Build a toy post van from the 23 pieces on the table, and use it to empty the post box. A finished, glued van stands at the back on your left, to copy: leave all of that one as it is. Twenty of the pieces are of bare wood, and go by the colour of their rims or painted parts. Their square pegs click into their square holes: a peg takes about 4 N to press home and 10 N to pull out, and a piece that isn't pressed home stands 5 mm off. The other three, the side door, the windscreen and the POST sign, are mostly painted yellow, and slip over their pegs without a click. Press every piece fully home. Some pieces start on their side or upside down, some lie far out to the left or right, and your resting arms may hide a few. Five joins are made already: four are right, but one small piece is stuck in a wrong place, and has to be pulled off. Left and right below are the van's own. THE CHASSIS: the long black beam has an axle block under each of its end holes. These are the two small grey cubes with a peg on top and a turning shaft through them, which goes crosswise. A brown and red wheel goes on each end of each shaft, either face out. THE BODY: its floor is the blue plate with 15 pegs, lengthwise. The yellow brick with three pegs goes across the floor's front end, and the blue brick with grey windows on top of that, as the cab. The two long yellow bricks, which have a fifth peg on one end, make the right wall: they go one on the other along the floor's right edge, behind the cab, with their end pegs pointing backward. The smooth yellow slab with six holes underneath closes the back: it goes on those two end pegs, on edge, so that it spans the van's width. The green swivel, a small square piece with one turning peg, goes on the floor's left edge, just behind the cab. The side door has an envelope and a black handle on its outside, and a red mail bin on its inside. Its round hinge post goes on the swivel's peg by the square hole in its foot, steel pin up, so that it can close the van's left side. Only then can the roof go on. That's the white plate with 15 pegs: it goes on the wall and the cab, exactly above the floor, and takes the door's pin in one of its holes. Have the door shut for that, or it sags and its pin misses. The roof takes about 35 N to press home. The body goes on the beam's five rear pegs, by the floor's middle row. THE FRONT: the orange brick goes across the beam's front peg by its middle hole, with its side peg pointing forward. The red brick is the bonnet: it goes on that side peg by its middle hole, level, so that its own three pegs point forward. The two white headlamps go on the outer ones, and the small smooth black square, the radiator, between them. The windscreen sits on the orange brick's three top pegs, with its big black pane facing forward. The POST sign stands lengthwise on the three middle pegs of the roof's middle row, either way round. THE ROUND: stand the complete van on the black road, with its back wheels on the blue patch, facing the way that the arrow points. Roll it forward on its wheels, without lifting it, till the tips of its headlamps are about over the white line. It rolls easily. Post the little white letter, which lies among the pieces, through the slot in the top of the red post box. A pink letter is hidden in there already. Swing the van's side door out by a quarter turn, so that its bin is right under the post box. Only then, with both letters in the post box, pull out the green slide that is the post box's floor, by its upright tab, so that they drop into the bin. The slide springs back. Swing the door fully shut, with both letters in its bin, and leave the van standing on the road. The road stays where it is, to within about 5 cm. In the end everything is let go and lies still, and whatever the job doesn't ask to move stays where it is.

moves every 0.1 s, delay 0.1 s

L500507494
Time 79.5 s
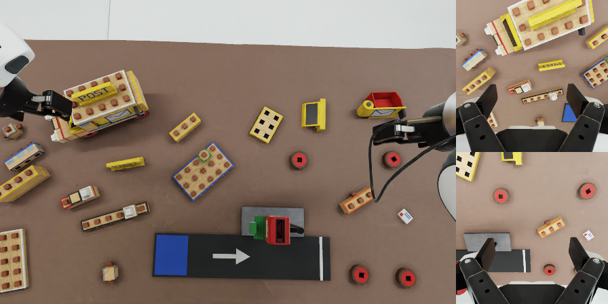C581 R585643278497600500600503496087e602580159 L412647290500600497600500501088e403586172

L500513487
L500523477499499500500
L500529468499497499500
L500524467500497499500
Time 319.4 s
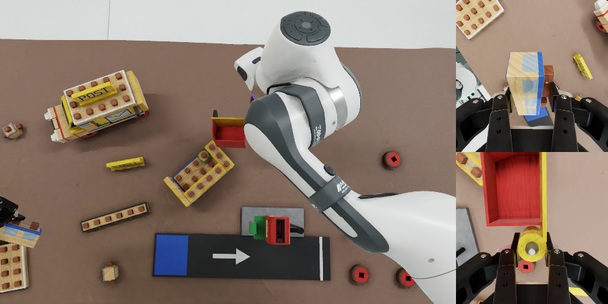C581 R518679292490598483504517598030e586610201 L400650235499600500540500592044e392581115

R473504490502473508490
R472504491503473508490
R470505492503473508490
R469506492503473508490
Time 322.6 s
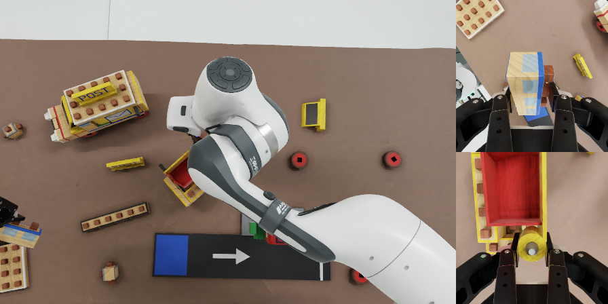C581 R486690281481597483433500574030e578616203 L400650235499600500540500592044e392581115

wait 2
R500498500
R500498500
R502502500500502501490
R503506500500503501490
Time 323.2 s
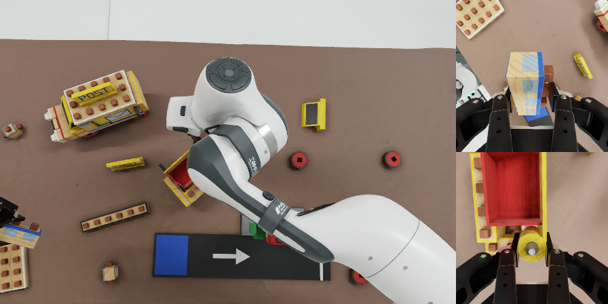C581 R486690281481597483433500575030e578616203 L400650235499600500540500592044e392582115

R503512499500503500490
R503517496
R503520494
R502520493
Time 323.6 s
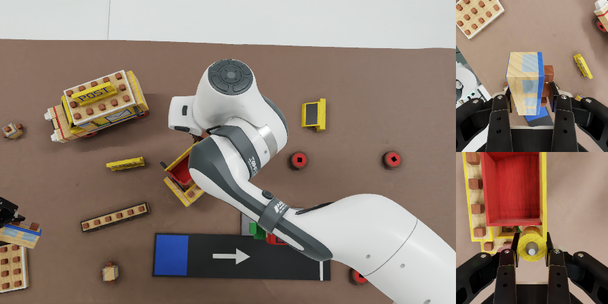C581 R486693282481597485434499575030e578616203 L400650235499600500540500592044e392582115

R502517494
R501514494
R501513495
R501513495
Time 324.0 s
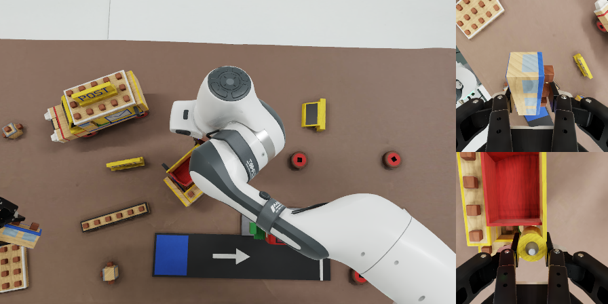C581 R486697282482597485434499575030e578617203 L400650235499600500540500592044e392582115

R501512496
R501512496
R501512496
R501510496
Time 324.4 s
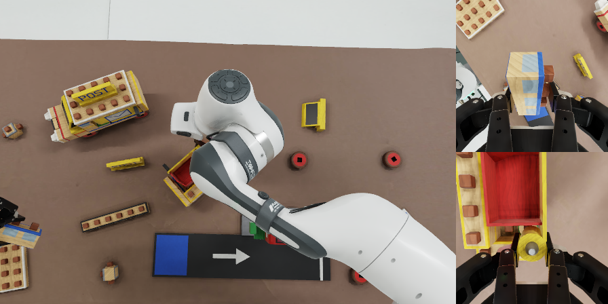C581 R486700282482597485434499575030e578617203 L400650235499600500540500592044e392582115

R501508496
R501506496
R501505496
R501503496
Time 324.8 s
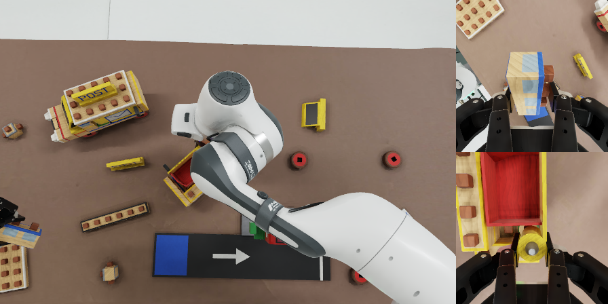C581 R486701281482597485434499575030e578617203 L400650235499600500540500592044e392582115

R500502497
R499499497
R498498497
R498498498
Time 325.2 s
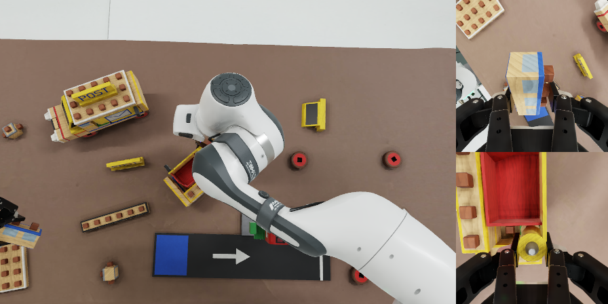C581 R487702281481597484435500576030e579617204 L400650235499600500540500592044e392582115

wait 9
R501501500
R500503499
R501503498
R501504498
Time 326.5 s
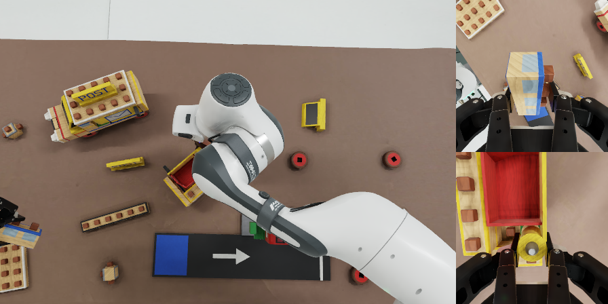C581 R486702280481597484435500576030e579617204 L400650235499600500540500592044e392582115

R501503498
R501502499
hold
hold
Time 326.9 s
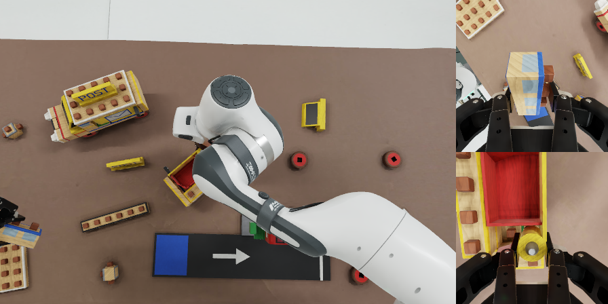C581 R486704280481597483435500576030e579617204 L400650235499600500540500592044e392582115

R501500500
hold
R501500499
hold
R501500499
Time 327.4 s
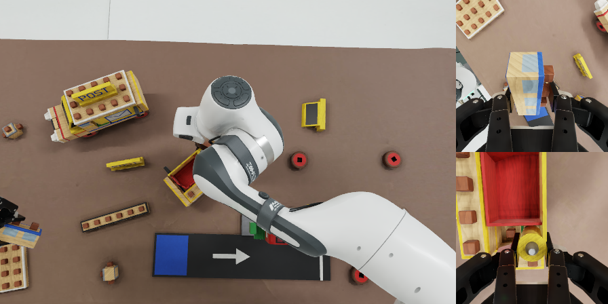C581 R486704280481597484435500576030e580617204 L400650235499600500540500592044e392582115

R501500498
hold
R500500499
hold
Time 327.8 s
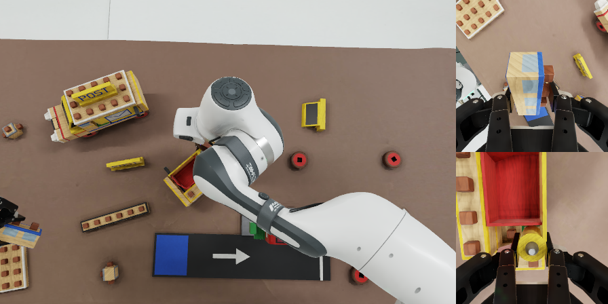C581 R486704280481597484435500576030e580617204 L400650235499600500540500592044e392582115

R500501500
hold
hold
R500501500
R500502500
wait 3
R501502501
R500502501
R500502501
R500502501
R500502501
R500503501
R500503501
R500504501
R500504500
R500505500
R500505500
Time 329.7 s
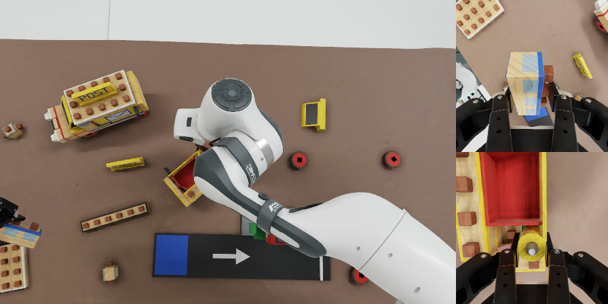C581 R486705279480597484436500576030e580617204 L400650235499600500540500592044e392582115

R500505500
R500505500
R500505499
R500505499
R501505499
R501505499
R501504499
R501504499
R501504499
R501504499
R502504497498498499490
R503504495498497499490
R503504499498496499490
R503504503498495499490
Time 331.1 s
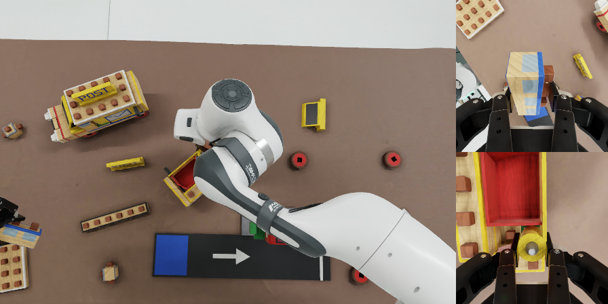C581 R487706279481597484435500576030e580617204 L400650235499600500540500592044e392582115

R497499505499497500490
R493497506500500500490
R493497502500502500490
R493498499500504500490
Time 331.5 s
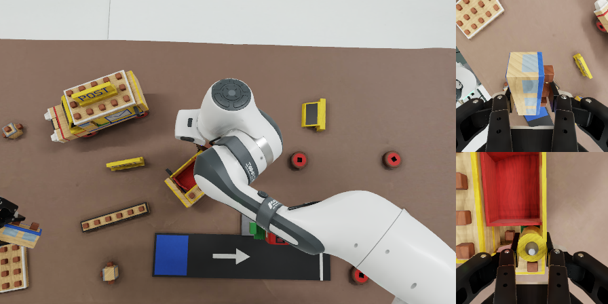C581 R487707279481597482435501576030e580618204 L400650235499600500540500592044e392582115

R496498499
R499498499501501500490
R499498502501497501490
R500499504501495501490
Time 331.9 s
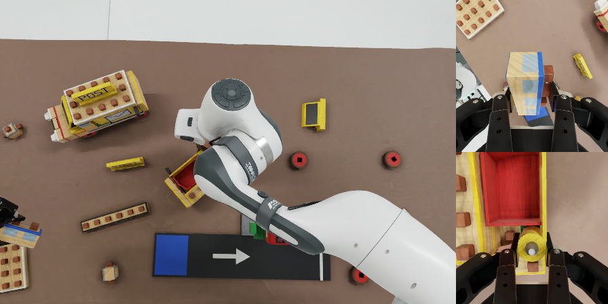C581 R487707279481597482437502577030e580618204 L400650235499600500540500592044e392582115

R497499504501495501490
R495499504501496501490
R496499503500498500490
R497499502500499500490
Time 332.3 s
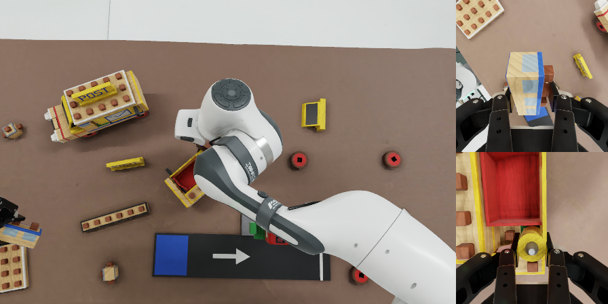C581 R487707279481597482435502576030e579618204 L400650235499600500540500592044e392582115

R496499502
R496499502
R496499502
R496499502
R497499502
R497499502
R497499502
R497499502
R497499502
R497500502
